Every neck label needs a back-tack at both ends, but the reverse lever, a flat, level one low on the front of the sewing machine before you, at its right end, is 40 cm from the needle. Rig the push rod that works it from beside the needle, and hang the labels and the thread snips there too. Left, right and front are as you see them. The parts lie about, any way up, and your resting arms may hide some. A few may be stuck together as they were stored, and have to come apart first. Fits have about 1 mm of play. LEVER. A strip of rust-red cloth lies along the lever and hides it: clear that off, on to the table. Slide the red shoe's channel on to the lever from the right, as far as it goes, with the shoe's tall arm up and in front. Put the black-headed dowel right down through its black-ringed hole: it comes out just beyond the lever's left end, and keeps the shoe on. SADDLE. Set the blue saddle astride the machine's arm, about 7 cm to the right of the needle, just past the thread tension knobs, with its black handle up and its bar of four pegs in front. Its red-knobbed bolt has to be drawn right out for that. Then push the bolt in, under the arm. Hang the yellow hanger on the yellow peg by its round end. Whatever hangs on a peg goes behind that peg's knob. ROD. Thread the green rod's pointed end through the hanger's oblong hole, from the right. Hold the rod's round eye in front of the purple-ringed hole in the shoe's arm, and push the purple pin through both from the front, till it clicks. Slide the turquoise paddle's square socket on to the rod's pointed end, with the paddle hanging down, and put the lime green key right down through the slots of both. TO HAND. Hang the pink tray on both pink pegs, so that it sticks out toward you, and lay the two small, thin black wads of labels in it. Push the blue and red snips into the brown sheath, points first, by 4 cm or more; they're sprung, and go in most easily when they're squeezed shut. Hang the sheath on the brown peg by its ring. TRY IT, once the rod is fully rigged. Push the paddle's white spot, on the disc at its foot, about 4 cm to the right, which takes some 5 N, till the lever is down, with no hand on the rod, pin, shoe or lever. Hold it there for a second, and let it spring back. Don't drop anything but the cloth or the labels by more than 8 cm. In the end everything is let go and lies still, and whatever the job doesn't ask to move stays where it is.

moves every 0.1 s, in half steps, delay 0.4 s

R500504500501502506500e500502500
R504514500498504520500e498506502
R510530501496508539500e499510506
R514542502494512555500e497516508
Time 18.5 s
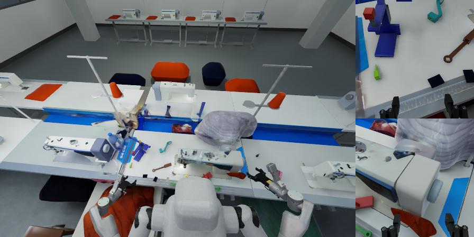C550 R624736325468557575592500539070e614729211 L410775325531558575593499463070e433742210

R518556500491516569500e493520511
R522568500493520579500e491524513
R526580499489522586500e490526515
R526588495487524586500e490526517
R523592493487524584500e490526517
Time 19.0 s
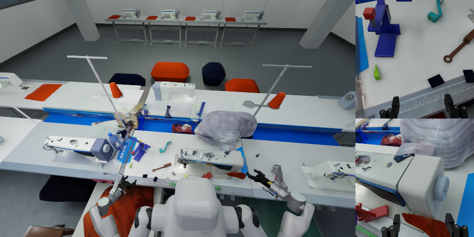C550 R626743326453544577587537532070e613732212 L410775325531558575593499463070e433742210

R523598489487524580500e490526517
R521600486486524574500e490524517
R516594484487522564500e490522515
R512582483487518550500e491518513
R508564485490514537500e495512511
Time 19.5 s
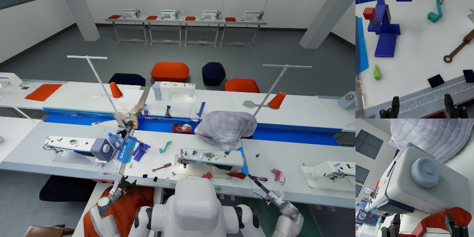C550 R631761325447515584546588514070e611737215 L410775325531558575593499463070e433742210

R505540491494508521500e497508506
R500518496497502508500e498504504
hold
hold
hold
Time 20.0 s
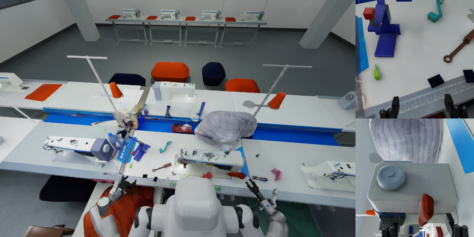C550 R634781321458500591501600500070e609741219 L410775325531558575593499463070e433742210

hold
R497502506500500500483
R492502515500500500483
R488500519500500500482
R488496521500500500491e516486496
R488496523500500500495e524480495
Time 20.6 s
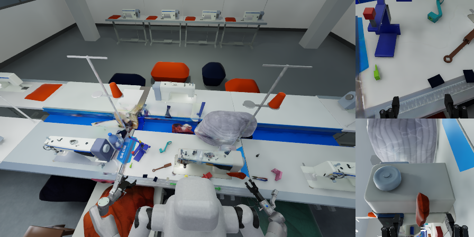C550 R634782321458500591500600500065e609742219 L410775325531558575593499463070e433742210

R484504518
R486502522
R489498525
R490498521e517490504
R490498517e520486502
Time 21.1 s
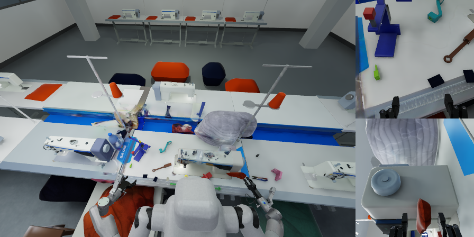C550 R631782326459500591499600499047e611741220 L410775325531558575593499463070e433742210

R487504513
R490500517
R494498515
R497498508502500500460e512492501
R498498502502500500460e512490499
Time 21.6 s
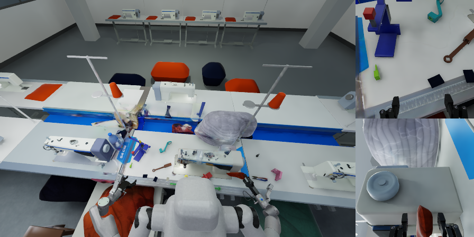C550 R629782331459500591499600500047e613740221 L410775325531558575593499463070e433742210

R500504498498498498467
R502504498498500498486
R500502500500500498491
R500502500500500500491
R500502500500500500491
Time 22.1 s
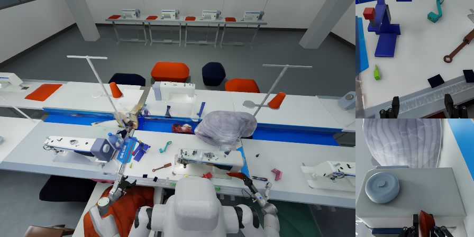C550 R628781333458499591499600501010e614740221 L410775325531558575593499463070e433742210

R500472500
R500442500
R500452498
R498482498e507486489
Re508490495
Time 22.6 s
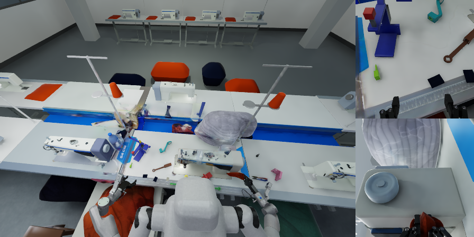C550 R628781333459500591499600500010e614739221 L410775325531558575593499463070e433742210

hold
hold
hold
hold
hold
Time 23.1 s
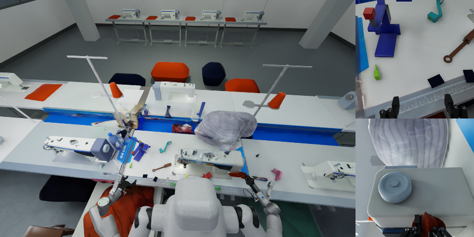C550 R628775333458500591500600500010e615736218 L410775325531558575593499463070e433742210

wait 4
R512498499498502500491
R524498497
R532498495498502498491
R534498494498504498491e526476501
R532496497498504498491e528472501
R527504493494502497491
R529500493
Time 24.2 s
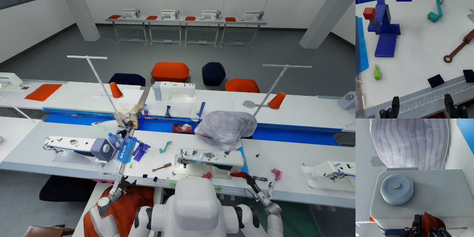C550 R631774333459500591500600500010e616736218 L410775325531558575593499463070e433742210

R522500496
R522500498498502500491
R528498497496504500491e521476504
R534496496e525472503
R527502493494502497491
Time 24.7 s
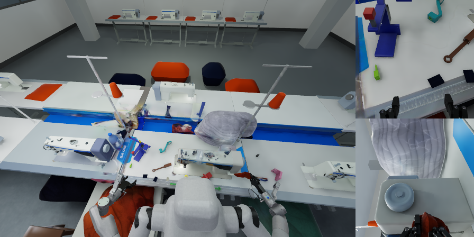C550 R638773332462502592501600498010e621731219 L410775325531558575593499463070e433742210

R530502495496502498491
R532498497498502498491
R532498499498504498491
R520496498e517478504
R521498504496504498491e519476504
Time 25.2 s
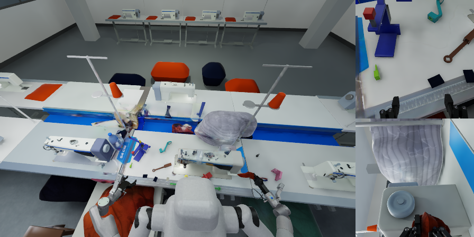C550 R644772332464504593501600496010e624727220 L410775325531558575593499463070e433742210

R523506508492504497491
R526502513492506497491
R530498515494508499491
R528496515496506498491
R528498515494506497491
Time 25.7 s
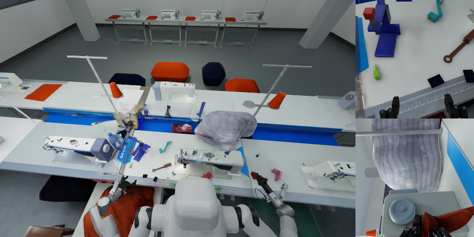C550 R651771332467508594502600493010e628724222 L410775325531558575593499463070e433742210

R523496512496506496491e513484507
R514496517496506498491e511486505
R507506523492506499491
R505504528492506499491
R505500528494506499491
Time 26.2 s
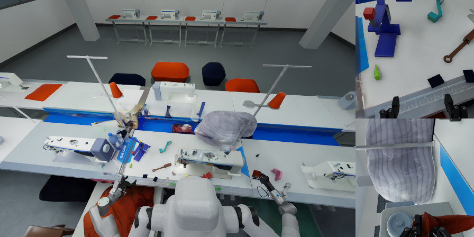C550 R657771336473513595502599488010e629723223 L410775325531558575593499463070e433742210

R505500530494506497491e492516503
R505500530494508497491e488524503
R507492525498508500491
R505496526498506500491
R505500528494506499491
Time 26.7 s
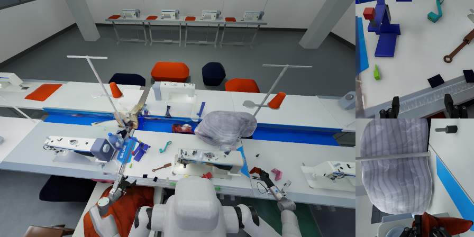C550 R660773342479520596503598480010e631722224 L410775325531558575593499463070e433742210

R499500530494506499491e487530507
R499500530494506499491e481538508
R503494532498508500491
R506492534498508498491
R503500528494506499491
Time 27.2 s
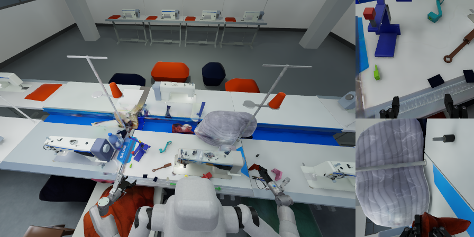C550 R661774349486527595503596473010e630725226 L410775325531558575593499463070e433742210

R501508524494506499491e482538516
R500516522494506499491e474548517
R500512522498506502491
R502512520498506500491
R504518514496506498491e484530516
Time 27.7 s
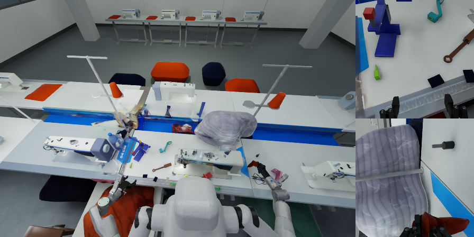C550 R662776356492534594503594467010e628731229 L410775325531558575593499463070e433742210

R501518512496504498491e478534517
R502510514498504502491
R503510510
R502514504498502500491
R502516500e483522510
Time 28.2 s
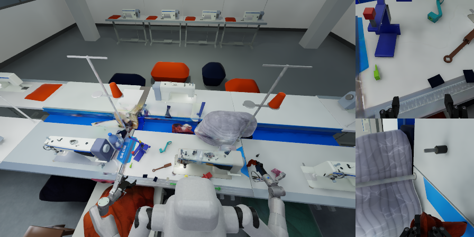C550 R662779360497536593502593464010e624738232 L410775325531558575593499463070e433742210

R502516500498502500491e479524510
R504510502
R502508502498502500491
R502510502
R500510502
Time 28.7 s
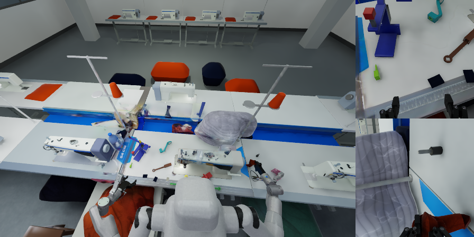C550 R662783361498538592501592462010e621742235 L410775325531558575593499463070e433742210

R500510500498502500491e487514505
R500508500e485516506
R500504502
R502504500
R502508498
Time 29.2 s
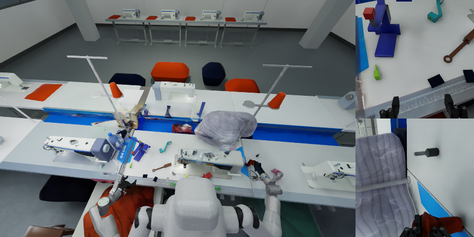C550 R662785362499540592501592460010e620744236 L410775325531558575593499463070e433742210

R500508500
R500510500498502500491
R500508500
R500508500
R500508500
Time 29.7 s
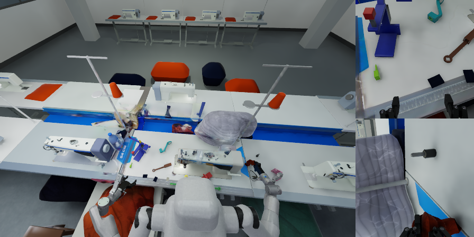C550 R662786362500539592500592461010e618745237 L410775325531558575593499463070e433742210

R500510500
R500508500
R500504498
hold
hold
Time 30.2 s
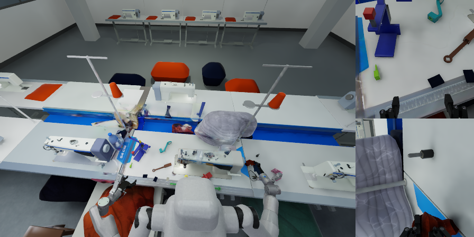C550 R662787362501540592500592460010e618746238 L410775325531558575593499463070e433742210

hold
hold
R502502500498500500540
R502500500498500500540
R502498500500500500532
R500498500500500500512
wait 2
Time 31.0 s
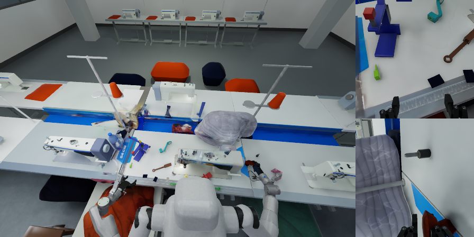C550 R662788362501541591500591459027e618746238 L410775325531558575593499463070e433742210

hold
hold
R501494490
R500490480
R499488474
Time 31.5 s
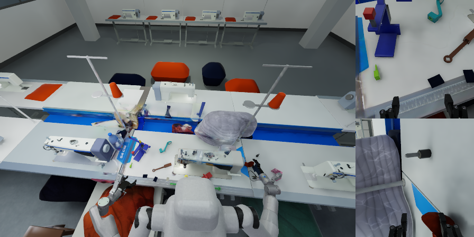C550 R662788362501541591500591459049e618746237 L410775325531558575593499463070e433742210

R497490470
R499490470
R499492472
R499492474e482506484
R498496482e483508490
R498456484
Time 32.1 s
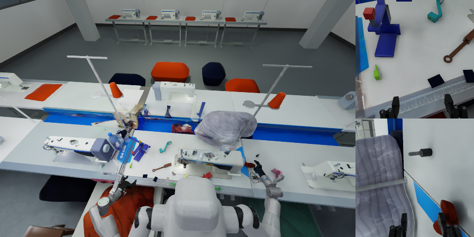C550 R663785357501540591500591460049e617745233 L410775325531558575593499463070e433742210

R498418482
R503440488
R502484496e494502497
R500504498e492508503
hold
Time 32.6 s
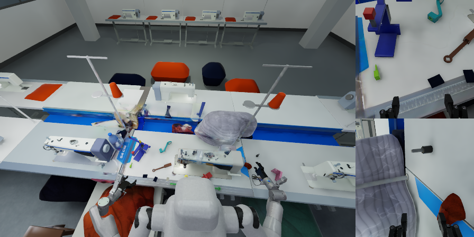C550 R662775352500541591499591459049e615744229 L410775325531558575593499463070e433742210

hold
hold
hold
L520494514504506498500e499506508
L576476550513518493500e493524529
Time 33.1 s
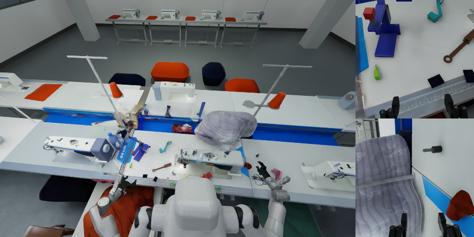C550 R662773351501541591500591459049e615743227 L410775325531558575593499463070e432743212

L649444590525538485500e488544556
L711408606534554482500e481558585
L741376592540564482500e479560603
L752354557543568485500e476552615
L733352517541568491500e479540617
L699370480536562496500e482528609
L647402466530548499500e485516586
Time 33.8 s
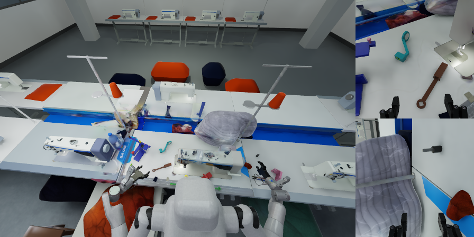C550 R662773351501541591500591459049e615743227 L449758344563536569574500432070e430751225

L587440470518530500500e492506553
L535476486508512501500e496502523
L508494495
hold
hold
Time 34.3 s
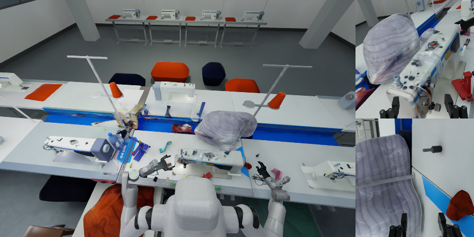C550 R662773351501541591500591459049e615743227 L493731342590518539536519409070e426759247

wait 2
L504500502e500500504
L514496502502504498500e502502514
L528490501502510498500e503506528
L543486503504512496500e506508540
L557480502506516495500e512510551
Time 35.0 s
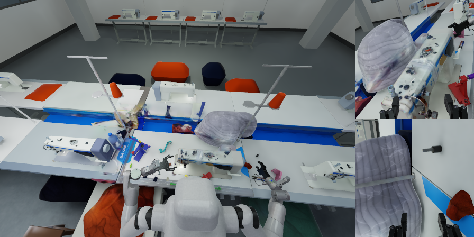C550 R662773351501541591500591459049e615743227 L494730341591518539535521409070e425759250

L570478498508520495500e513510563
L582474493508524497500e514506573
L591474488510528499500e515502585
L599472481512532503500e518496593
L604476473513534507500e519488599
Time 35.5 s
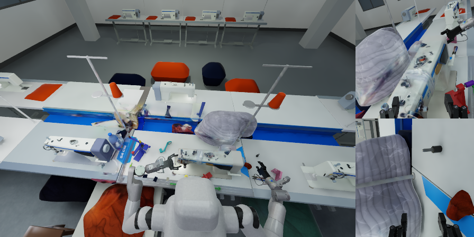C550 R662773351501541591500591459049e615743227 L506726341595514528525523406070e427760260

L609482462515534510500e519480601
L608494456516534514500e519470601
L603504449518536520500e521460602
L595518445521534524500e521450602
L584532445521534528500e521442598
